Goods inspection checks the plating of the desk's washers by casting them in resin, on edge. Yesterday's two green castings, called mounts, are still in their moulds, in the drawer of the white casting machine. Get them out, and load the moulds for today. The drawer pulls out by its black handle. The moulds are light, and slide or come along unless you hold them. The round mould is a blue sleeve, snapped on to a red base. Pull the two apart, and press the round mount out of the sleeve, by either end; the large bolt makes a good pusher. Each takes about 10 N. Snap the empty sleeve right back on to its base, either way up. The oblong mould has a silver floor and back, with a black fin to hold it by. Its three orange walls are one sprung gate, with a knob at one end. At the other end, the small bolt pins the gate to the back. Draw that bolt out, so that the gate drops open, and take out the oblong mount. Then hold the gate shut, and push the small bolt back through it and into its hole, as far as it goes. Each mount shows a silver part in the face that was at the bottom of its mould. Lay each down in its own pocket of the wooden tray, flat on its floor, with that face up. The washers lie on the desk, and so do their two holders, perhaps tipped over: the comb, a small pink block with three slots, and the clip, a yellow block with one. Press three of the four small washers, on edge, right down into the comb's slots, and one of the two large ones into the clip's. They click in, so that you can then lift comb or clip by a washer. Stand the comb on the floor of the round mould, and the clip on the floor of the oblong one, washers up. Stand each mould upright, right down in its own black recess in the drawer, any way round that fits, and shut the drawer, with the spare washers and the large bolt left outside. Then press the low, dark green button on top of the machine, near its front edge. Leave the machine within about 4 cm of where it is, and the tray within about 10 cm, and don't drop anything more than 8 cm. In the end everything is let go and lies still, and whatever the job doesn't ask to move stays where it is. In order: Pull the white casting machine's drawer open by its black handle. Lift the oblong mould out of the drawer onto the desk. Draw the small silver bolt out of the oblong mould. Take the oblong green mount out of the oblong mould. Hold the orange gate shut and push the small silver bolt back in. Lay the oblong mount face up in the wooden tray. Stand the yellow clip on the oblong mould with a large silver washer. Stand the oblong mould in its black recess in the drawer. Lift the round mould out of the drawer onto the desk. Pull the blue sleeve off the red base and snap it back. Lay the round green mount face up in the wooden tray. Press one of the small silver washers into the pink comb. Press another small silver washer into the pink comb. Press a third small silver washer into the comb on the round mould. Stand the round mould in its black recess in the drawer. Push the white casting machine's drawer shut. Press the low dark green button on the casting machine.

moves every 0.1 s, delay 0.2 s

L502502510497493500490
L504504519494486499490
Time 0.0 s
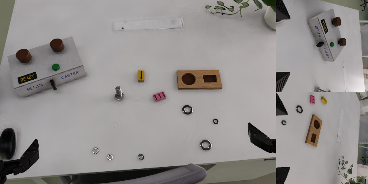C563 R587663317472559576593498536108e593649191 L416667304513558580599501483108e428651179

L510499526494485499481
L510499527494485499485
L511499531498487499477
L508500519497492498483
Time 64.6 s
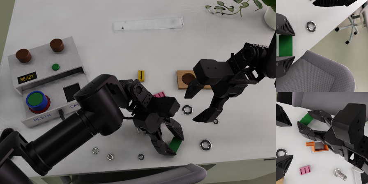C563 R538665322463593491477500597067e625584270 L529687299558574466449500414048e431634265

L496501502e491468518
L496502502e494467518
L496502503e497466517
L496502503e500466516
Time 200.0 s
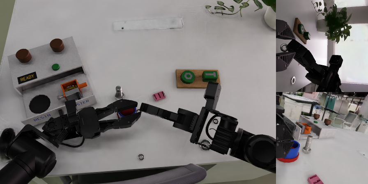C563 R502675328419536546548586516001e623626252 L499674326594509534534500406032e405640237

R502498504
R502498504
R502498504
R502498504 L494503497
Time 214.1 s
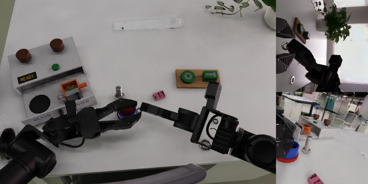C563 R502675329419536546548586516001e622628249 L499674326594509533534500406035e405640237

L494504498
L488508496
R505502503501499493499 L483511495
R510504505502498485499 L482511496
R512501506504498483500 L481504497496495506511
R512500506504497483499 L480498497493490512511
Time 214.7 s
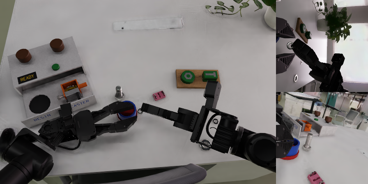C563 R503676329421542545554583517001e622627250 L495676324594508533533500406036e403639235

R511502505504497483499 L482490493492490513518
R512500507504497483499 L486490490491490512513
R511502505503497483499 L485490491492490512519
R510500506504497483499 L485489493492491513514
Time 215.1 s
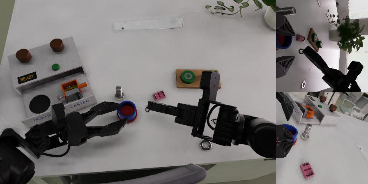C563 R509678332433559545572565523001e622624255 L486676324585527544547496412051e392628229

R509501505504497483499 L484488495492490513518
R510501505503497483499 L484487495493490513513
R510501506503497483499 L484489494493490513512
R510501507503498484499e488501513 L485489496493491512507
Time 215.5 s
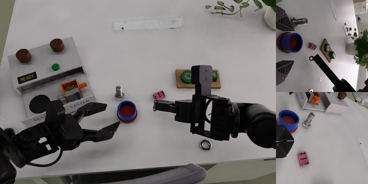C563 R514679333448572546586543529001e620621261 L479674321570549552562495421071e383614225

R505500504502498490499e491503507 L492491498496495507500
R504500504502499493499 L492491499497495506500
R507501505502499491499 L489495498496494507500
R505502503502498491499 L491492500497495506500
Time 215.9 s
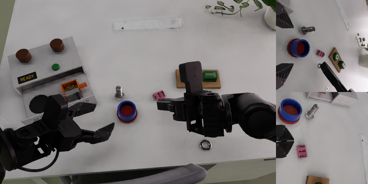C563 R518680335462579547591524533001e616621265 L473672319555563554571497430080e381607224

R504501503501499493499 L493494500497496505500
R503501502501500496499 L496495500499498503500
R503501502501499495499 L500496501
R505503501501499492499
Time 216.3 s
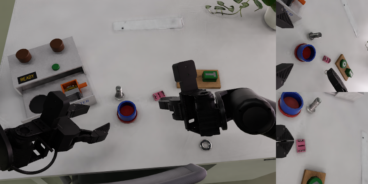C563 R520681336470582549593513535001e613621268 L469670318546571554576500435080e381605225

R505502503501499492499
R505502502501499492499
R504501502501499495499
hold
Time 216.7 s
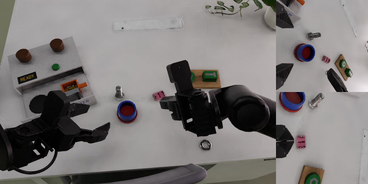C563 R522681337478584550593503536001e611621271 L470670318546571554576500435080e381605225

hold
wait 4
R496503514
R491506526
R492503519
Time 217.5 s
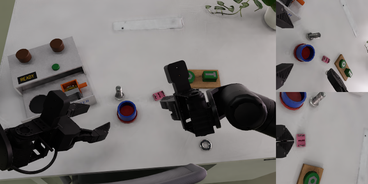C563 R522682338480584550593500537001e609620272 L470670318546571554576500435080e381605225

R493503516
R492504517
R493503518
R494502513
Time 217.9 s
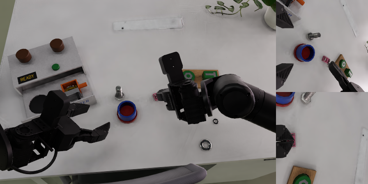C563 R519684346480584550593500537001e604620275 L470670319546571554576500435080e381605225

R497504506
R498505501
R498505499
R498504499
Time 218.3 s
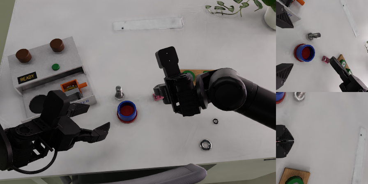C563 R518685351480584551593500537001e601620278 L469670319546571554576500435080e381605225

R498503499
R499502499
R498501498
R498501498
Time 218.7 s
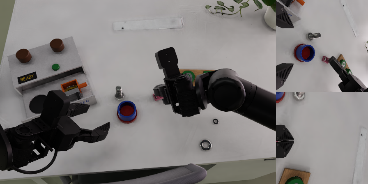C563 R518686351480584551593500537001e601620278 L469670319546571554576500435080e381605225

R499501498
R499501498
R498503499
R499504499
R499506498
R499506498
R499508497
R499510496
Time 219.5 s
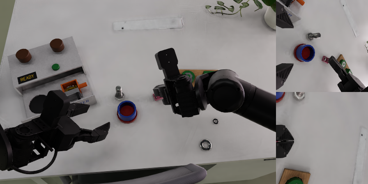C563 R518687351480583551593500537001e601621277 L469670319546571554576500435080e381605225

R500513495
R501513494
R502513493
R502513492497500499499
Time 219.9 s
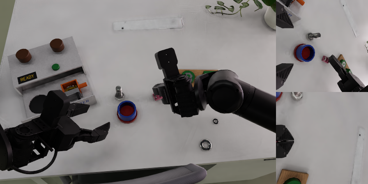C563 R517687353479582553593500537001e600621277 L469670319546571554576500435080e381605225

R502513492497500499499
R502512492497500499499
R502512492497500499499
R502513491497500499499
R502512491497500499499
R502512491497500499499
R502512491
R502512491
R502512491
R502512491
R502512491
R502508492
R502504492
R501500493
R501496495
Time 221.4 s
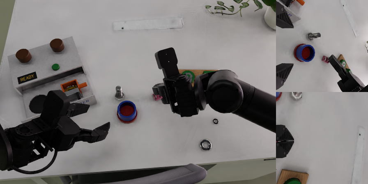C563 R517687352480583552593500536001e600621277 L469670319546571554576500435080e381605225

R500496497
R499497499
R498500499
R498501499
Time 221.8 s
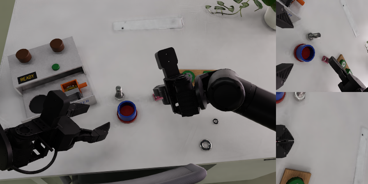C563 R518686351480584550593500537001e600621278 L469670319546571554576500435080e381605225

hold
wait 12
R500502500
R501503500
R500505500
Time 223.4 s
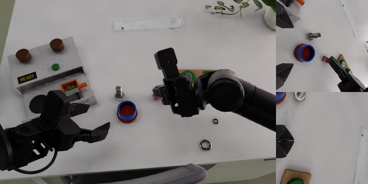C563 R517686351480584550593500537001e600621278 L469670319546571554576500435080e381605225

R501505500
R500506499
R500507499
R501508499
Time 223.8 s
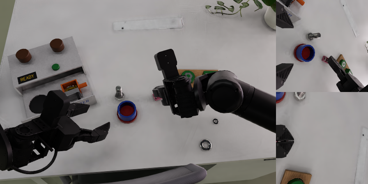C563 R517688351480584551593500537001e600621277 L469670319546571554576500435080e381605225

R501505499
R501504498
R501504498
R501504498
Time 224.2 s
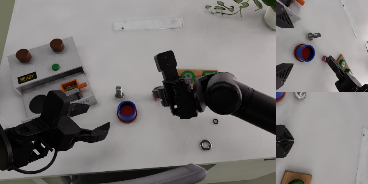C563 R517689351480584551593500537001e600622277 L469670319546571554576500435080e381605225

R501504498
R501504498
R501503498
R501503498
R501504498
R501504498
R501503498
R501503498
R501504498
R501504498
R501502498
R502501499
R501496499
R501490498
R497477495500496500499
R492465493501492500499
R487462490502490500499
R485465486502489501499
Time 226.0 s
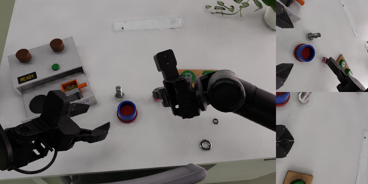C563 R516685348479585548592500540001e601620278 L469670319546571554576500435080e381605225

R481476479501489501499
R479485476501489500499
R485493482500493500499
R484495482500493500499e496505500
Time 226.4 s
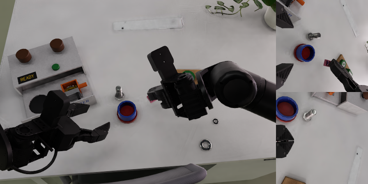C563 R510674341471584546584500554001e602616279 L469670319546571554576500435080e381605225

R483497481501493500499
R481497479501493501499
R490498488500496501499
R492499491500496500499
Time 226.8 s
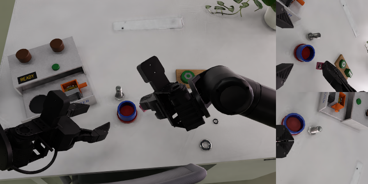C563 R504673332467584543579500562001e600617279 L469670319546571554576500435080e381605225

R492501490500496500499
R491500489500496500499
R493500492500497500499
R493499493501497500499
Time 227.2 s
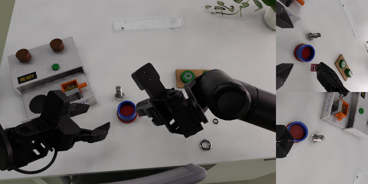C563 R501674328465584540575500566001e600618279 L469670319546571554576500435080e381605225

R494499494
R494500494500498501499
R495500495500498501499
R495499495500498500499
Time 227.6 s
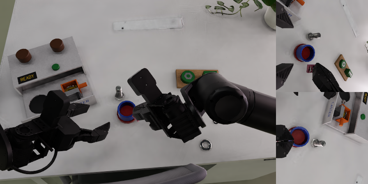C563 R498674325463584540573500568001e599619280 L469670319546571554576500435080e381605225

R496499496
R498498498
R500498500
R500498500
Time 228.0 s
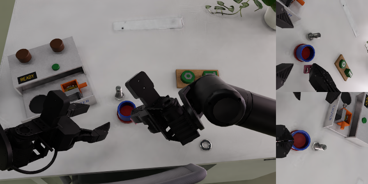C563 R497675324463584539572500570001e598619280 L469670319546571554576500435080e381605225

R500498500
R500498500
R500498501
R500498501
hold
hold
R500498501
R500498501
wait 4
R492502509
R484504518
R480504522
R482504520
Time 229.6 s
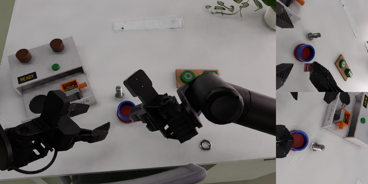C563 R495675326462584539572500570001e596619281 L469670319546571554576500435080e381605225

R488503514
R494505507
R496508503
R498510501
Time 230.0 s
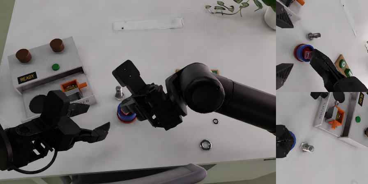C563 R489676332462584539572500570001e589618284 L469670319546571554576500435080e381605225

R499511500
R500513499
R500512499
R499511498
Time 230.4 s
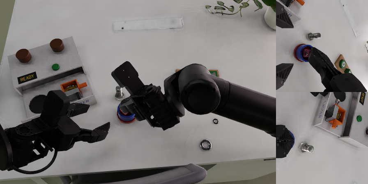C563 R488679333462584539572500570001e588619284 L469670319546571554576500435080e381605225

R499509499
R499507498
R500507499
R500508499
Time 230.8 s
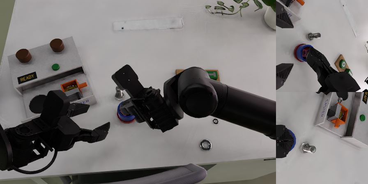C563 R488682333462584539572500570001e588620283 L469670319546571554576500435080e381605225

R500509499
R500506499
R500504499
R500503499
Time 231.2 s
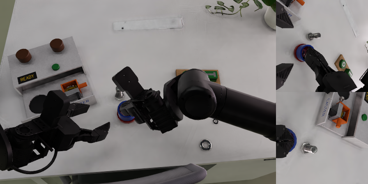C563 R488684333462584539572500570001e588621282 L469670319546571554576500435080e381605225

R500503499
R500503498
R500503498
R500503499
R500504499
R500503499
R500503498
R500503498
R500503498
R500503498
R500503498
R500501498
R500501498500499500514
R500501499500499500508
R501501500500500500505
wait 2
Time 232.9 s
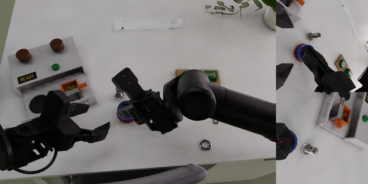C563 R488684333462584539571500570008e588621282 L469670319546571554576500435080e381605225

hold
R501492502
R500485501
R499480501
R499479502
R513482506501496501514 L513506506498496501500
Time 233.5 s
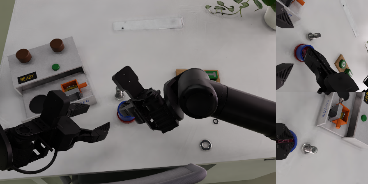C563 R488682332462584538572500570007e589620283 L469670319546571554576500435080e381606226

R526484509502492501514 L525512512497493502500
R532486513502493501511 L531511512497494501500
R530485511502493501519 L528512513497493502500
R531485511502493501516 L529512513497492502500
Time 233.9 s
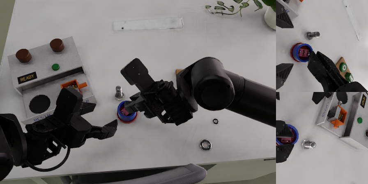C563 R494676334458584536566501575018e595616283 L475673322541573555580500440080e385613232

R529486511502494501512 L528511511497494502500
R519490508502496500505 L517508507498496501500
R515492506501497500516 L507503503
R513492504501496501515e511497494
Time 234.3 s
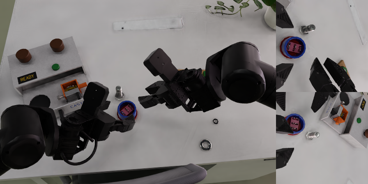C563 R505671338454582533559501581034e605610280 L485677327533576556586501449080e394623243

R515493506502497500511e511497493
R511495503501497501500
R509496502
R508495504501498500500
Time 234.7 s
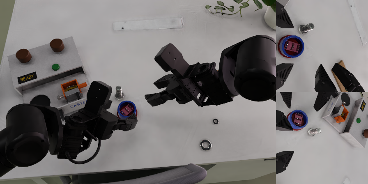C563 R511669339451582531554500584048e610608278 L486678327532577556586500450080e396624244

R506495503
R506496503
R505497502500498500500
R505496502
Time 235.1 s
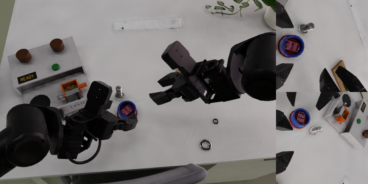C563 R514668340450581531553500585049e612607277 L486678327532577556586500450080e396624244

R505496503
R502498502
R500498501
R500498501
